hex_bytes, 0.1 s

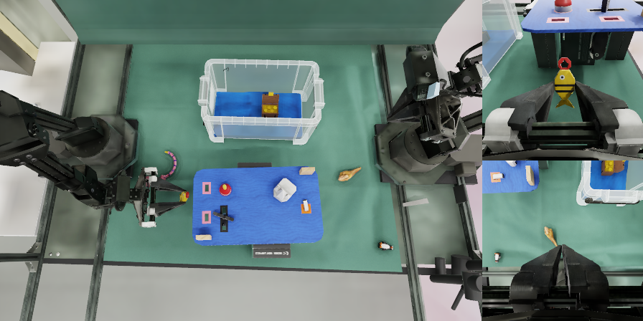R 302 562 268, -43 91 1, 1 0 100, 0. L -173 782 146, 98 17 5, 5 1 -100, 25. Camera 873, -1 95 30, 100 1 0

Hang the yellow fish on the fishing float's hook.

800800800800800800FFF8197FF8867FD7FB7F9FFF
